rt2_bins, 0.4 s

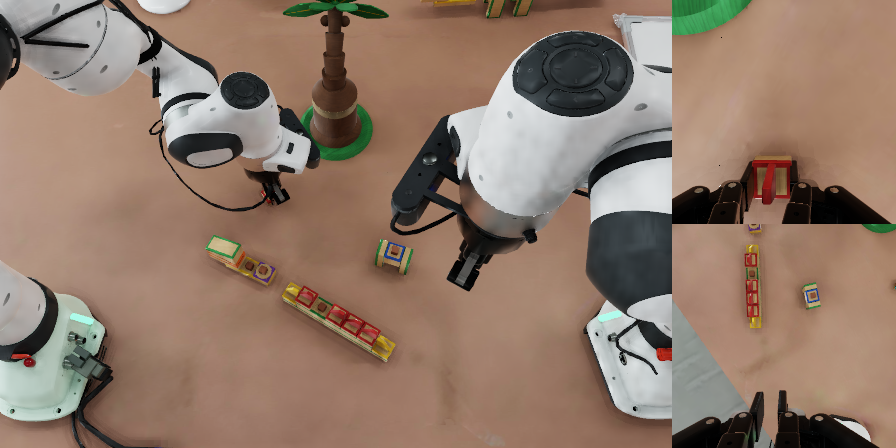R -3 -155 402, 1 0 -100, 86 -51 1, 17. L 280 145 14, 0 0 -100, -86 -52 0, 31. Camera -236 -6 1048, 40 2 -92, 0 -100 -2

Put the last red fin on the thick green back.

0 128 128 128 128 128 128 208 128 129 129 127 130 126 255
